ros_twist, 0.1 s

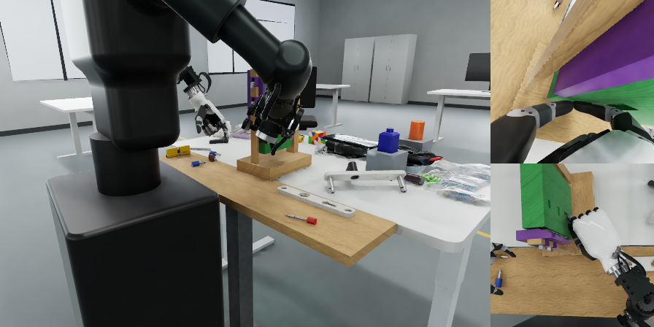R 400 -9 119, 14 66 -74, 81 36 47, 0, tips -3 126 200, -3 147 204, -13 120 143, -34 125 145, -52 130 146. L 284 144 122, -35 -67 -65, 90 -5 -43, 94, tips 10 77 206, 12 191 214, 20 120 144, 41 126 145, 59 131 145. Camera -231 -769 348, 55 78 -30, 81 -58 -1

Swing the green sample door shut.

right_twist: {linear: {x: 0.031, y: -0.134, z: 0.075}, angular: {x: -0.07, y: 0.08, z: -0.18}}
right_gripper: {position: 0.008}
right_thumb: {thumb_x: 0.000, thumb_y: -0.024, thumb_z: 0.009}
right_index: {index_x: -0.001, index_y: 0.022, index_z: 0.014}
right_middle: {middle_x: 0.000, middle_y: 0.000, middle_z: 0.000}
right_ring: {ring_x: 0.000, ring_y: 0.000, ring_z: 0.000}
right_little: {little_x: 0.000, little_y: 0.000, little_z: 0.000}
left_twist: {linear: {x: 0.000, y: 0.000, z: 0.000}, angular: {x: 0.00, y: 0.00, z: 0.00}}
left_gripper: {position: 0.097}
left_thumb: {thumb_x: 0.000, thumb_y: 0.000, thumb_z: 0.000}
left_index: {index_x: 0.000, index_y: 0.000, index_z: 0.000}
left_middle: {middle_x: 0.000, middle_y: 0.000, middle_z: 0.000}
left_ring: {ring_x: 0.000, ring_y: 0.000, ring_z: 0.000}
left_little: {little_x: 0.000, little_y: 0.000, little_z: 0.000}
